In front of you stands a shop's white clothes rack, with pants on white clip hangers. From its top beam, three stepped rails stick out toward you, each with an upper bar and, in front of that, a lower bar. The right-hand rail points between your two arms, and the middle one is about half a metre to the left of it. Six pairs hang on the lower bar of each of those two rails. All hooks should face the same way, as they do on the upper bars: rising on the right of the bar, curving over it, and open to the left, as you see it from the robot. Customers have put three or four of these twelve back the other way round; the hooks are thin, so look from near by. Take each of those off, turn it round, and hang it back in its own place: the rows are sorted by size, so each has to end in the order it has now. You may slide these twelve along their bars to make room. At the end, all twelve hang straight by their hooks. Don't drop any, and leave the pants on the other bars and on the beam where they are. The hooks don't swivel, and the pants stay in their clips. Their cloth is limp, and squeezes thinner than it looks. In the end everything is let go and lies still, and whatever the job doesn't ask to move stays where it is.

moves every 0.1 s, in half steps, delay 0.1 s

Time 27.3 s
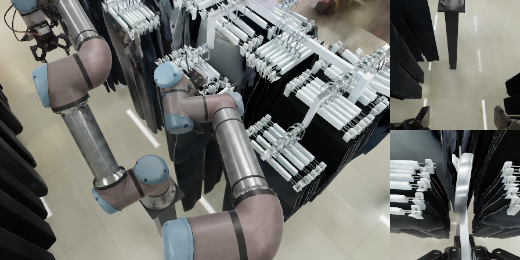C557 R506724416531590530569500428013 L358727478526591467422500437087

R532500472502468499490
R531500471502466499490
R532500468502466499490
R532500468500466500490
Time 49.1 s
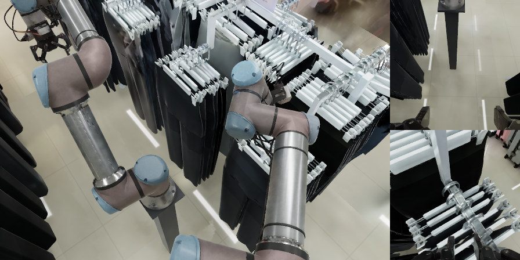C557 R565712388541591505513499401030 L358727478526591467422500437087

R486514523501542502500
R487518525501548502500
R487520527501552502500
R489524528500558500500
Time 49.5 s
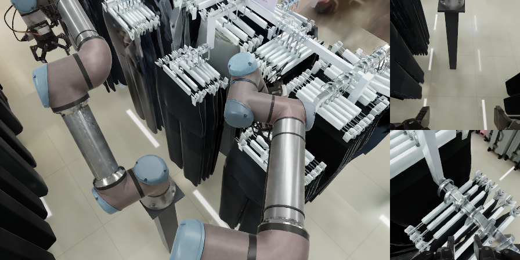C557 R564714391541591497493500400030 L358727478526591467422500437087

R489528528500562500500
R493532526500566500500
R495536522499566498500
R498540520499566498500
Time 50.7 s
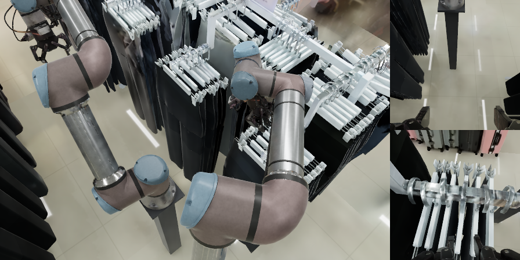C557 R563727398531591471432500427030 L358727478526591467422500437087

R504536500500518500500
R504536500500514500500
R505536497500512500500
R505534497500512500500
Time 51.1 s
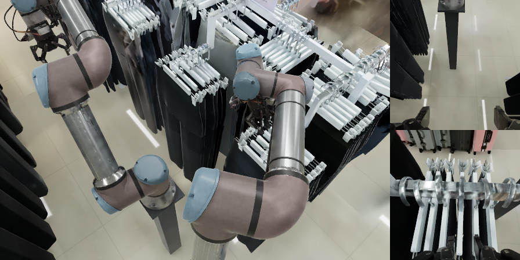C557 R564731398529591469426500433030 L358727478526591467422500437087

R503526498500508500500
R505524497500506500500
R504520495
R506520494498504501500
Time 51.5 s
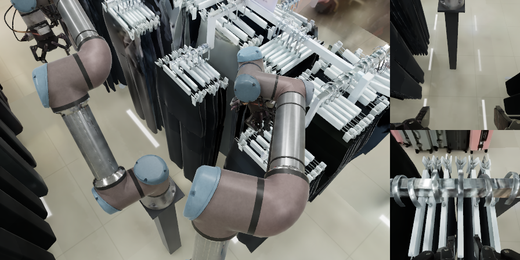C557 R564734398528591468424500435030 L358727478526591467422500437087

R505518492
R505518492
R505516492
R503514493
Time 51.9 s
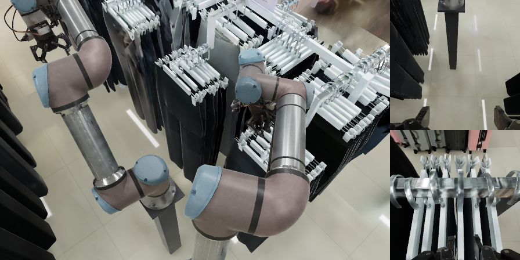C557 R565736397527591467423500436030 L358727478526591467422500437087

R504514495
R504512495
R502510496500502500500
R502510496
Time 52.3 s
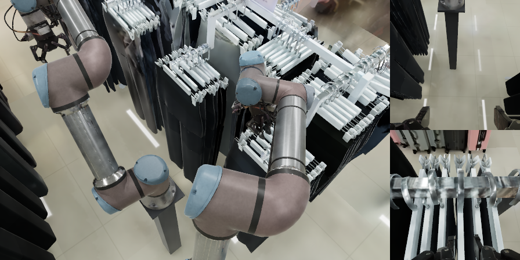C557 R566738397527590467423500436030 L358727478526591467422500437087

R502508496
R502508496
R502508496
R502508496
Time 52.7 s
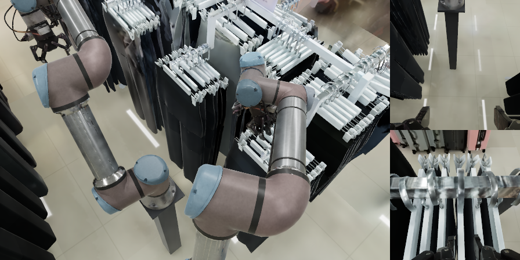C557 R566739396527590467422500437030 L358727478526591467422500437087

R502508496
R502508496
R502506496502502499500
R502506496
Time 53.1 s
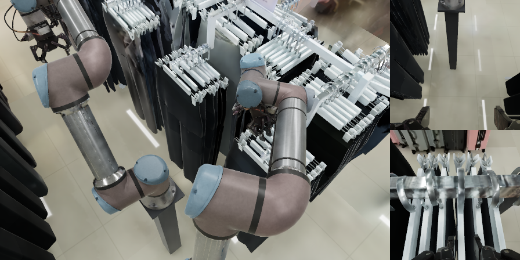C557 R566740396527590467422500437030 L358727478526591467422500437087

R502504496
R502502496
hold
hold
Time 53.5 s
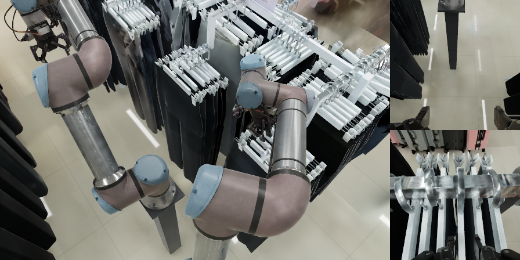C557 R567740395527590467422500438030 L358727478526591467422500437087

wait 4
R504508500
R510516501
R512518500
R512522497
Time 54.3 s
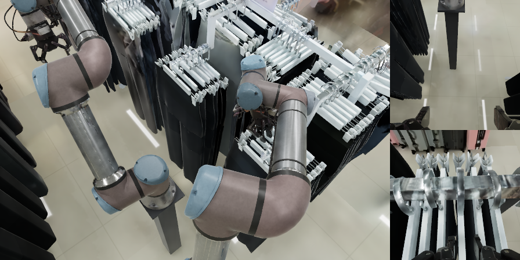C557 R567741395527591467422501438030 L358727478526591467422500437087

R511526495
R510528494
R509528492
R507528493
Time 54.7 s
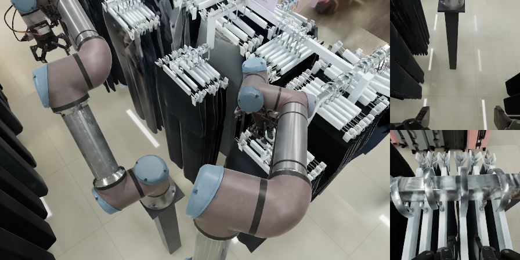C557 R569743395527591467422501438030 L358727478526591467422500437087

R507526493
R506522494
R504520495
R504518495
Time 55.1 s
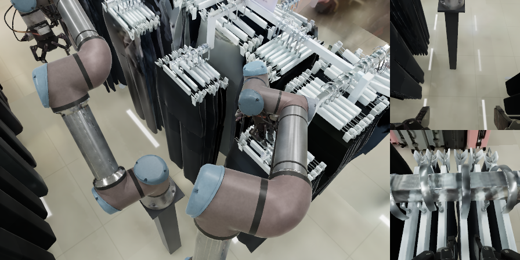C557 R569746394527591467422501438030 L358727478526591467422500437087

R504516495
R504516495
R502514496
R502514496
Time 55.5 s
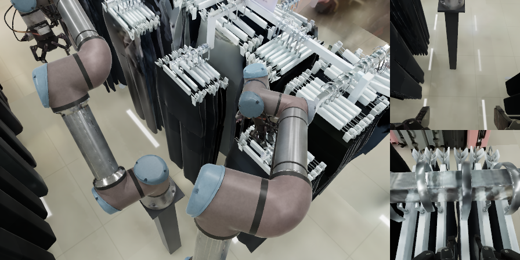C557 R570748393527591467422501438030 L358727478526591467422500437087

R502512496
R503512498
R503510498
R503510498
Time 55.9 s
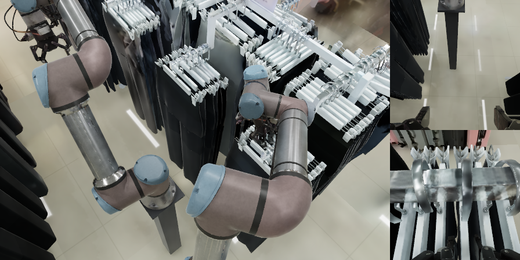C557 R570749393527591467422501438030 L358727478526591467422500437087

R503510498
R502510496
R501510497
R501510497
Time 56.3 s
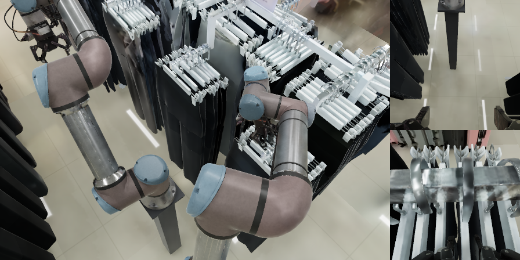C557 R571750392527591467422501438030 L358727478526591467422500437087

R502510499
R502510499
R503508498
R502508499
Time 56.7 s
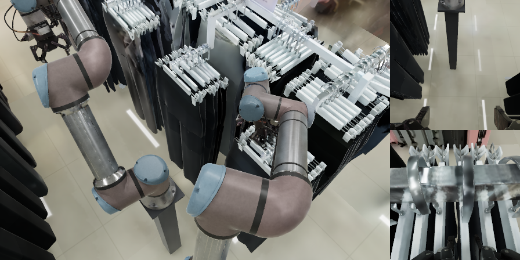C557 R571751392527591467422501438030 L358727478526591467422500437087

R502506499
R500504500
hold
hold
R500502500498500501471
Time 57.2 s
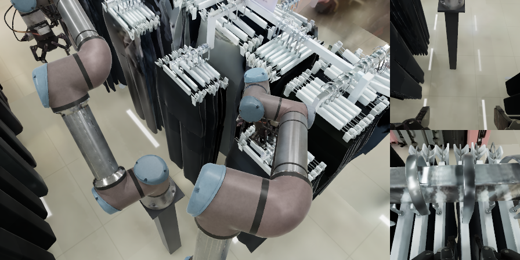C557 R571751392527591467422501438030 L358727478526591467422500437087

R500502500498500501471
R500502500498500501471
hold
R500500500501500502481
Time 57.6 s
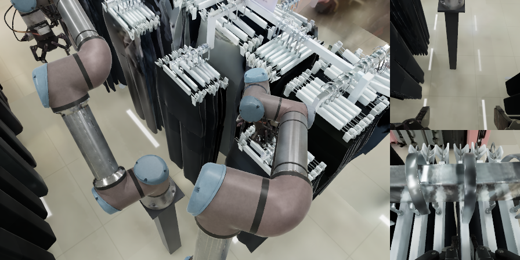C557 R571752392527590467422500438016 L358727478526591467422500437087

R500500500501500502488
R500500500501500502488
R500500500500500500488
hold
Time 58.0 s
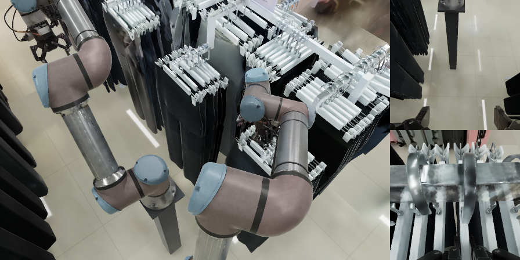C557 R571752392526591466422499438013 L358727478526591467422500437087

hold
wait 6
R497490502
R496482505
R490468511
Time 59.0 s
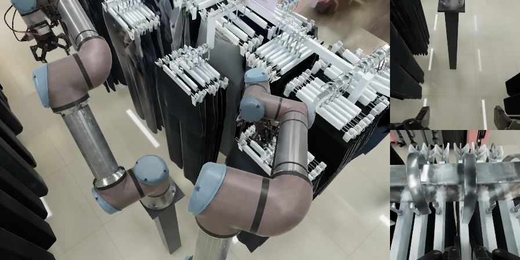C557 R571752392526590466422500438013 L358727478526591467422500437087

R487456517
R486450519
R487450517
R490452514
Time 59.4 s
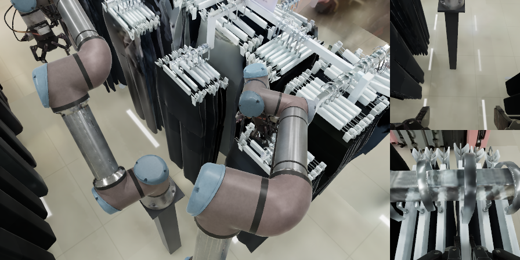C557 R570747393526590466422500438013 L358727478526591467422500437087

R490456511
R494466509
R496476505
R498486504
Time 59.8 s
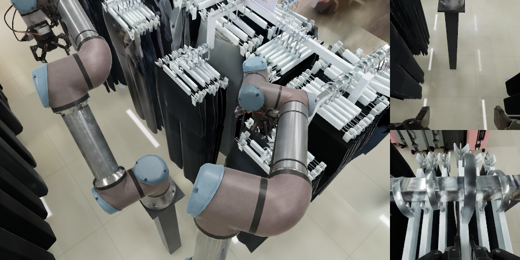C557 R569742395526590466422500438013 L358727478526591467422500437087

R498492501
R498496501
hold
hold
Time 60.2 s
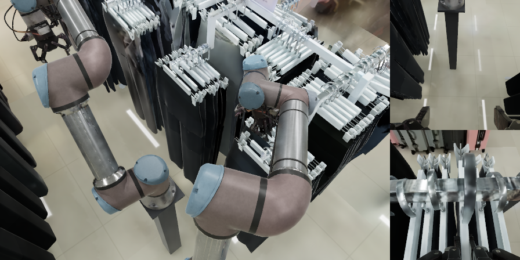C557 R568741395526590466422500438013 L358727478526591467422500437087

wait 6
R494498509
R486496519
R479496527
R474498533
R470498535
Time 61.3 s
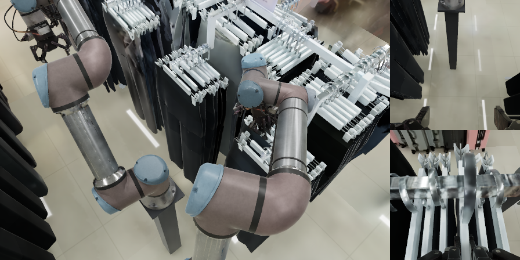C557 R567740397526591467422500438013 L358727478526591467422500437087

R469498536
R467498537
R470498538
R466500536500496500490
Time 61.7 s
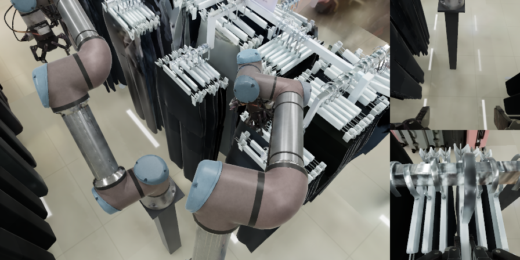C557 R563739401526591467422500438013 L358727478526591467422500437087

R465500534500492500490
R461502532500490500490
R460502530500488500490
R460504530500486500490
